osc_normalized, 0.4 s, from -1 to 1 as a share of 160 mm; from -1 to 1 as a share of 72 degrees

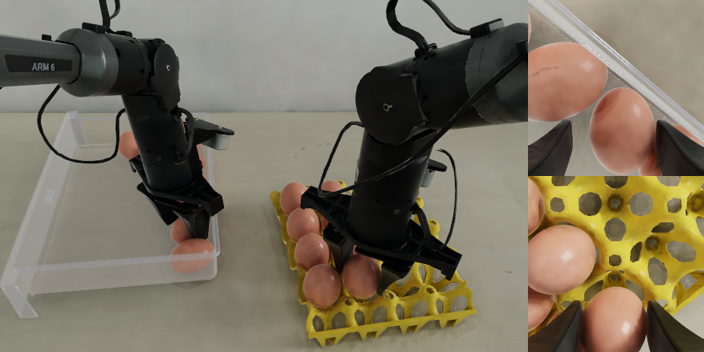R 300 -115 69, -1 0 -100, -60 -80 1, 42. L 405 103 34, -10 -10 -99, -67 -73 15, 55. Camera 14 3 457, 75 -1 -66, -1 -100 1

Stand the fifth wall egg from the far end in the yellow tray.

[0.002, 0.001, 0.000, -0.007, 0.000, 0.000, -0.07, -0.004, 0.002, -0.005, 0.001, 0.006, 0.001, 0.19]
